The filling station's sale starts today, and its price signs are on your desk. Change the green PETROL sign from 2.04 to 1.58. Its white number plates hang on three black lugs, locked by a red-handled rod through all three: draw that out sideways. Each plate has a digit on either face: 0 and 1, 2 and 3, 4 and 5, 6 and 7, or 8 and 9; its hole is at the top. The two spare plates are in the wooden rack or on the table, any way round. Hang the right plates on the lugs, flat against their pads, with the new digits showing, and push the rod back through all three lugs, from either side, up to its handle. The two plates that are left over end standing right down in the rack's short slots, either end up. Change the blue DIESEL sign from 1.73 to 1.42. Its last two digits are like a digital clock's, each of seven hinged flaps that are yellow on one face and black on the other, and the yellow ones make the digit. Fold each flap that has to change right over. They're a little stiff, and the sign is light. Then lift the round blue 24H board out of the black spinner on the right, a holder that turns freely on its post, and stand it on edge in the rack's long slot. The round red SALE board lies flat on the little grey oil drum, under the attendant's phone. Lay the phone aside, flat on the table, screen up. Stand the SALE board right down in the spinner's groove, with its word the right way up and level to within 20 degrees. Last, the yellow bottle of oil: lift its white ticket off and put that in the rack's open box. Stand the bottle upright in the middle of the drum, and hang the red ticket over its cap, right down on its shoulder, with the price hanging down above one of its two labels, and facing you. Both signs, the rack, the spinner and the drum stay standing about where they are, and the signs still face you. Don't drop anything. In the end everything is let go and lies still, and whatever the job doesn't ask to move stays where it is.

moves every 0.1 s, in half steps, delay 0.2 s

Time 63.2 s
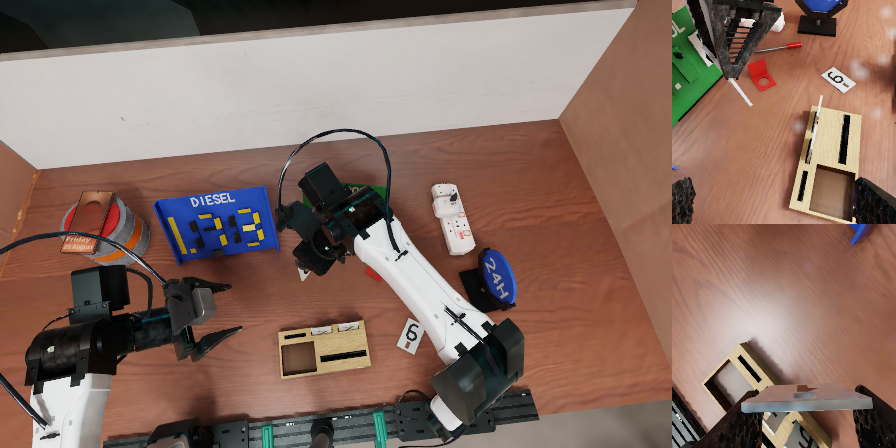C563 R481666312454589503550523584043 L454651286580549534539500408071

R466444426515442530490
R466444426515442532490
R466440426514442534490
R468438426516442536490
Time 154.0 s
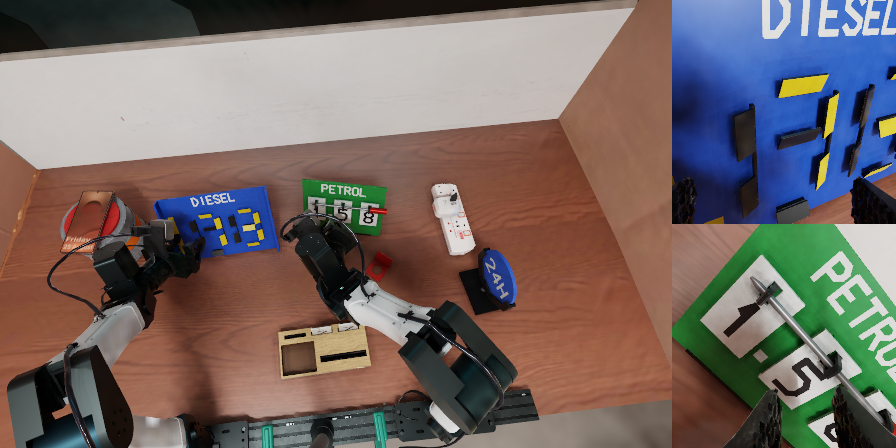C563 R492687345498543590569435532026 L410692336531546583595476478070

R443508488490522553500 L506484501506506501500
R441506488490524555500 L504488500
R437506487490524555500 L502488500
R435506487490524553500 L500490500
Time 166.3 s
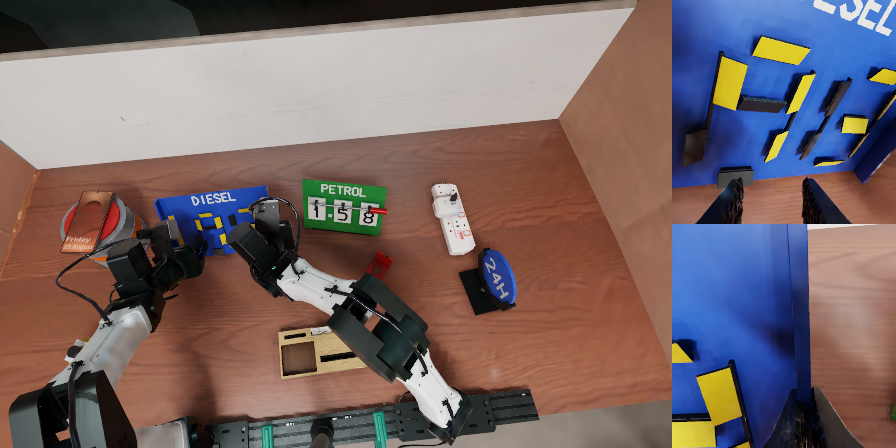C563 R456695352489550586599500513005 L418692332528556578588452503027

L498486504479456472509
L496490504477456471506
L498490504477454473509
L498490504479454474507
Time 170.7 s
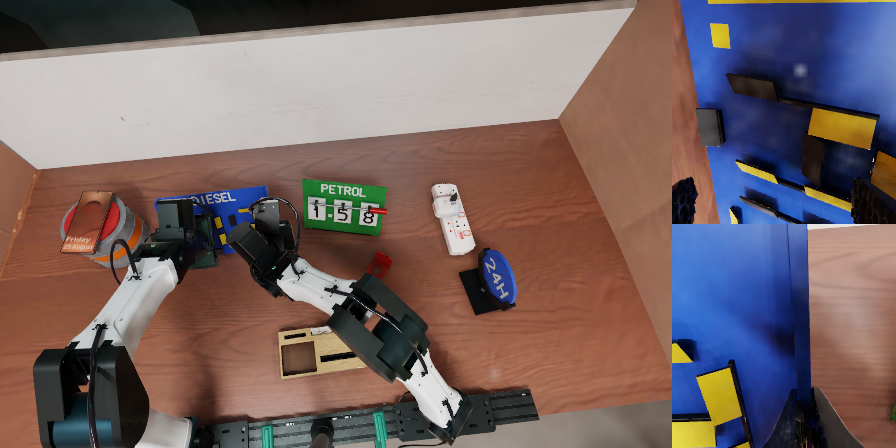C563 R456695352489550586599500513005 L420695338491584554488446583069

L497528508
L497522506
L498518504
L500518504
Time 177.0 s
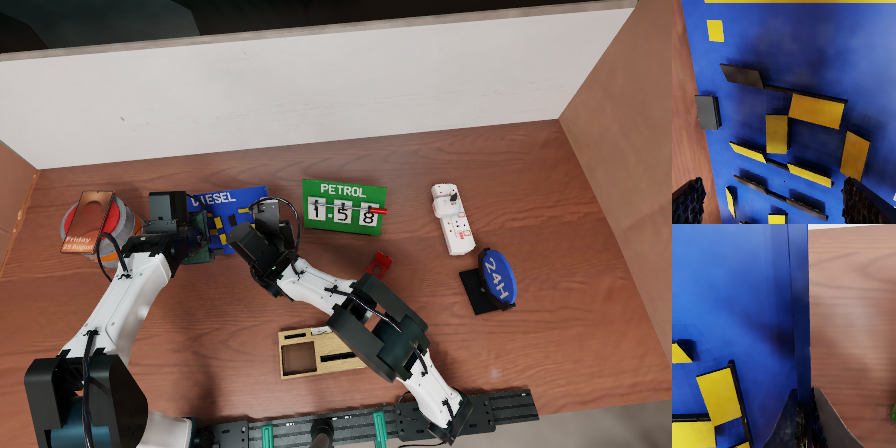C563 R456695352489550586599500513005 L420690337493586551487449585064

L497486532508502503500
L497484530508502503500
L497478528510502503500
L495480526508502503500
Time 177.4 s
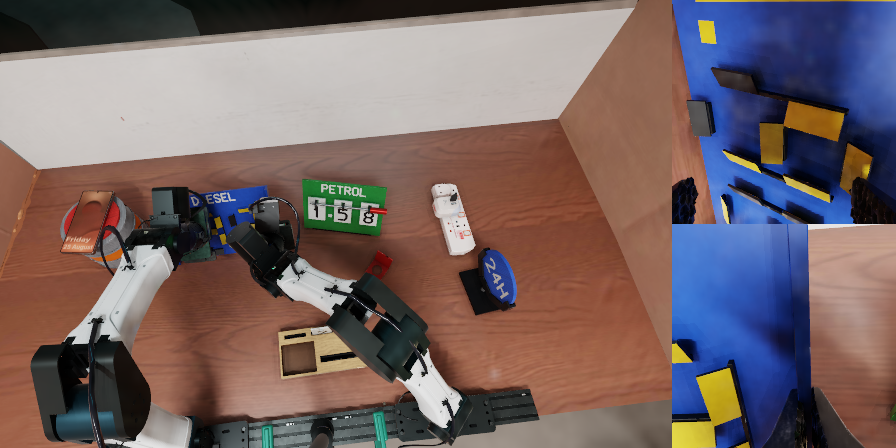C563 R456695352489550586599500513005 L420692340493587550487450586069

L495480528510502503500
L495484528508502503500
L497484526508502503500
L497482524508502503500
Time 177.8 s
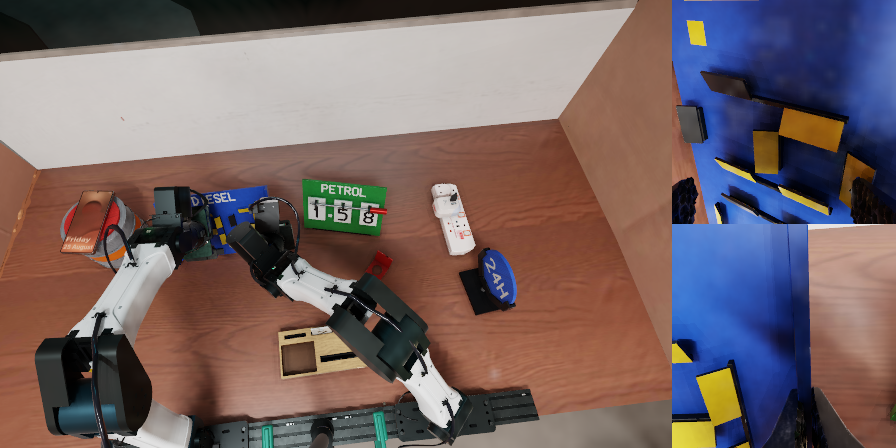C563 R456695352489550586599500513005 L420693341493586550487449585069

L495478524508502503500
L496474522508502503500
L496474522510502503500
L496472522510502503500
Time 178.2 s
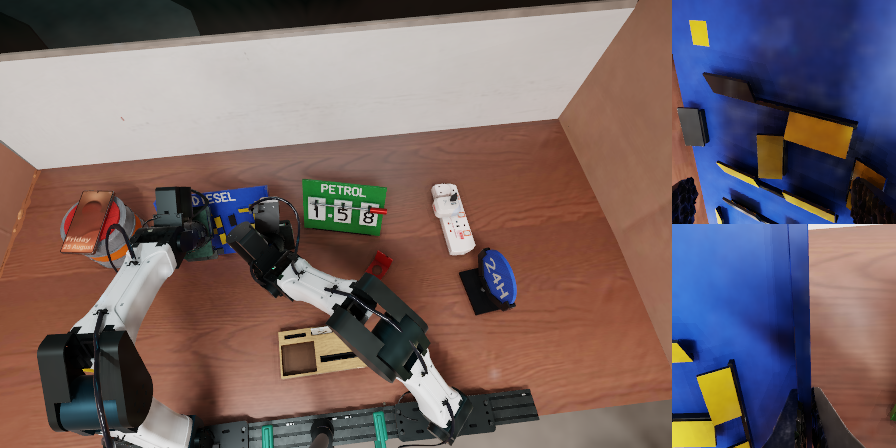C563 R456695352489550586599500513005 L420695341493587550487450586069

L496474522510502503500
L496474522510502503500
L496474520508502503500
L498476516508502503500
R500500498500498498507 L499482512
L498490504
L498492502
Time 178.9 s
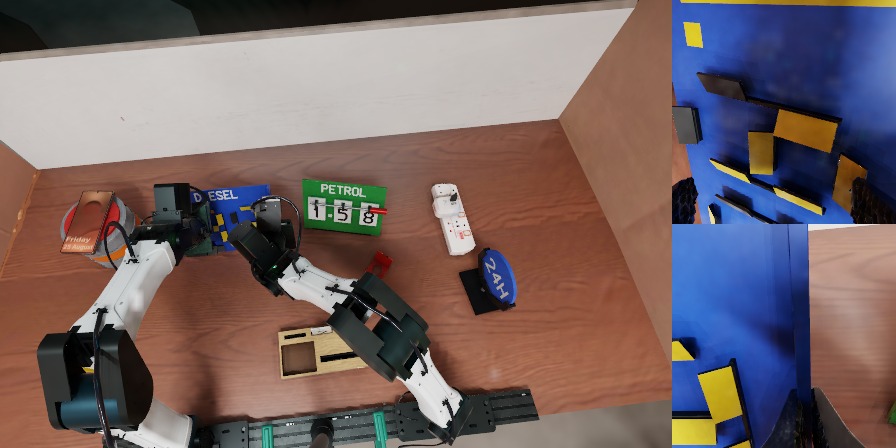C563 R457695353490550586599501511006 L420693344494585552489448584069

L498494502
L498494502
L498494502
L498494502
L498496500
L498496500
hold
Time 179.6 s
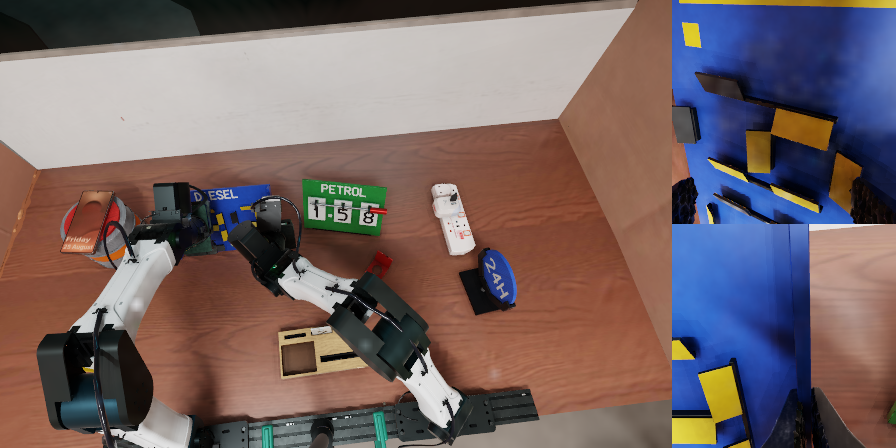C563 R457695353490550586599501512006 L420692344494585552489447584069

hold
hold
hold
hold
hold
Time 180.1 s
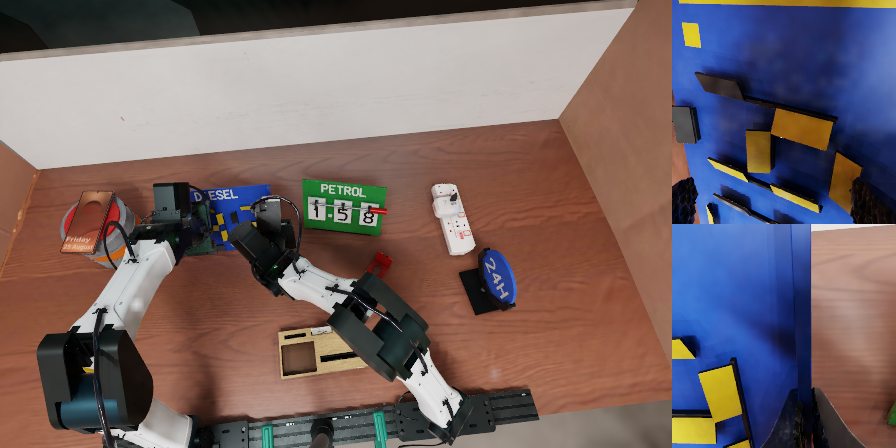C563 R457695353490550586599500512006 L420692344494585552489447584069

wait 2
L498496500500498500523
L498498500500498500523
L500500496498498500511
L506516485494500497500
L508518485492502497500
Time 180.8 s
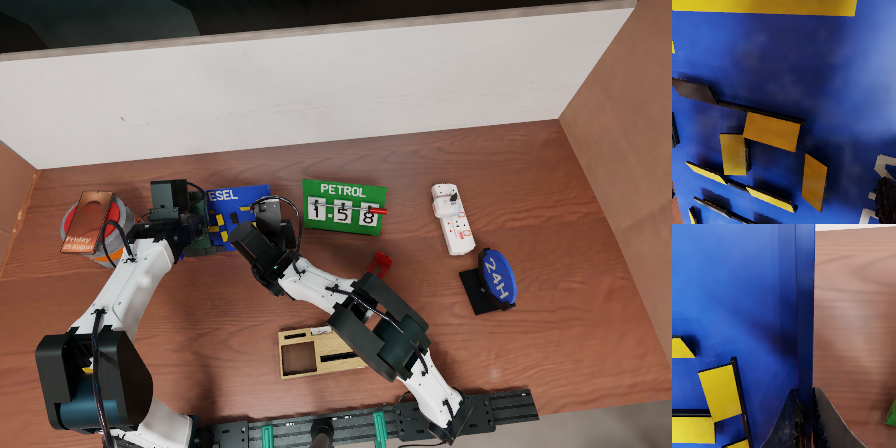C563 R457695353489550586599499513006 L419690346492583555489444582091

L508518485492502497500
L507520489494506497500
L505522492496510500500
L505522492496510500500
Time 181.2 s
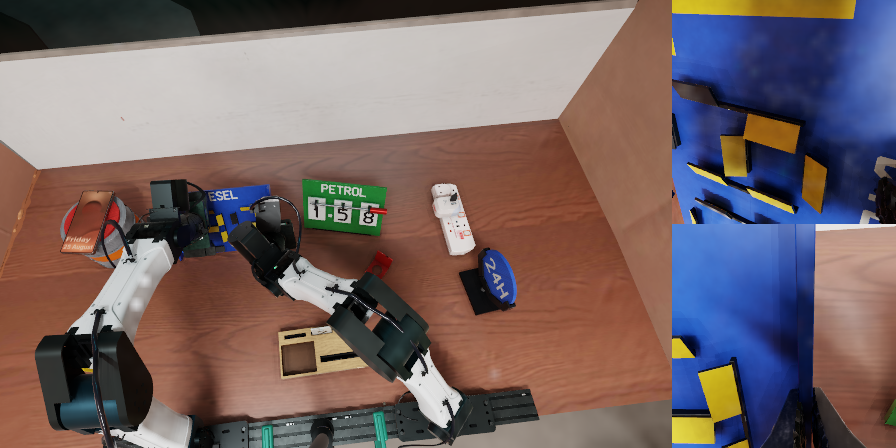C563 R457695353489550586599499513006 L419690346492583555489445582092

L505520494496508500500
L505518494496508498500
L505516494496506498500
L505518494496506498500
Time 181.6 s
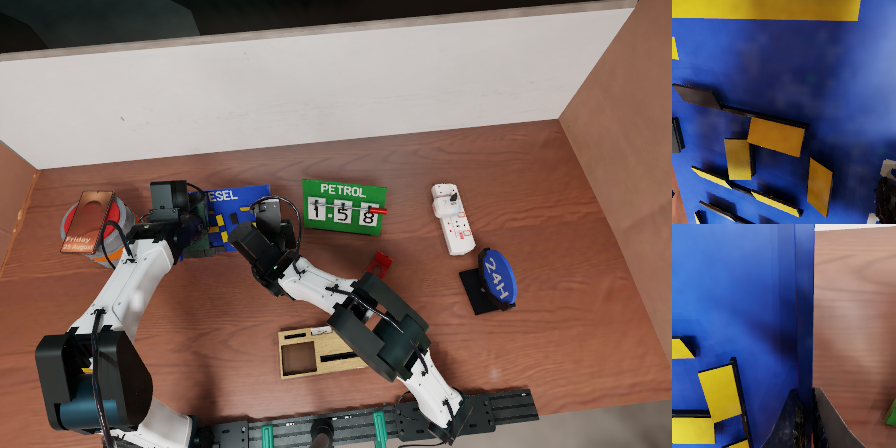C563 R457695353489550586599499513006 L418690345492583554490445583092

L504516496496506498500
L504516496
L502512498
L502512498
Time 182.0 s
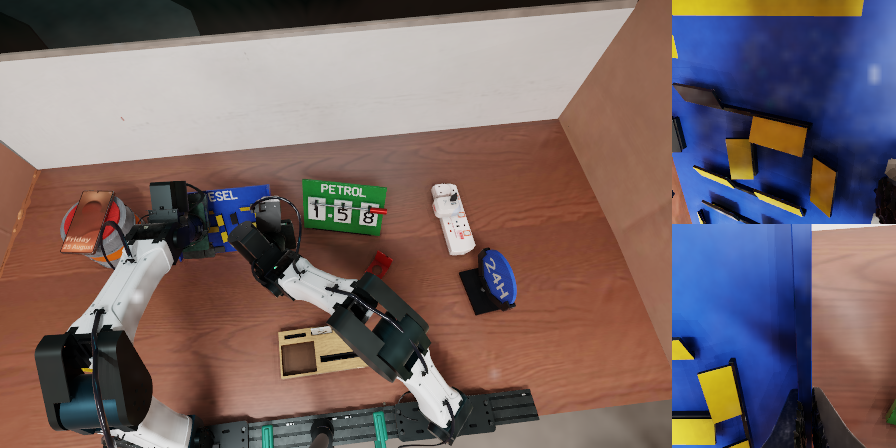C563 R457695353489550586599500512006 L419691345493584554492445583092

L502510498
L500510500
L500508500
L500508500
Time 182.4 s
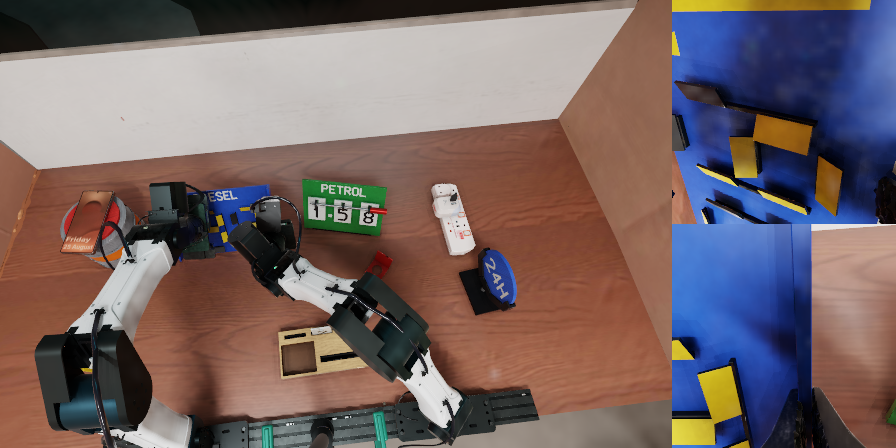C563 R457695353489550586599500512006 L419692345495584554492446584092

L500508500
L500508500
L500506500
L500506500
L500504500
L500504500
L500504500
L500504500
L500504500
L500504500
L500504500
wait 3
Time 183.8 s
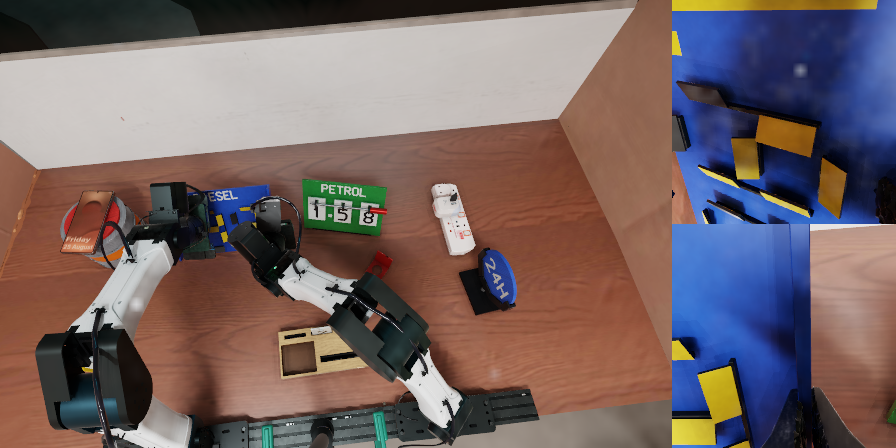C563 R457695353489550586599500512006 L419692345495584554492446584092

L500502500500500500488
L500502500500500500488
L500498500500500500494
L500492500
L500492500
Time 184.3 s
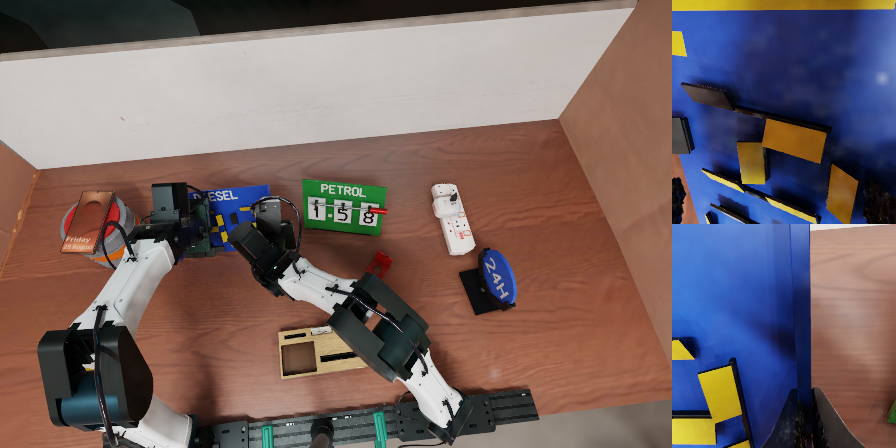C563 R457695353489550586599500512006 L419693345495585553492447584080

L500492500
L502494500
L506494503500498500500
L506494501
L506494503
L506494503
L506494503
L506494503
L506494503
L504494502
L502492504
L502492504
